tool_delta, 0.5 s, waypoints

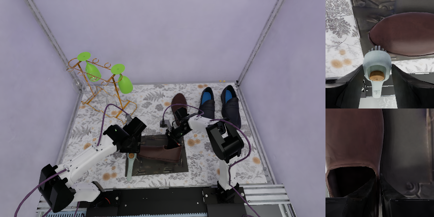R 26 931 371, -75 59 -30, 11 55 83, 5. L -155 825 317, 0 94 35, 100 2 -5, 43. Camera 973, 0 83 56, 100 0 0

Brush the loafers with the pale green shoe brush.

R502502497497501498495 L505498493499502500457
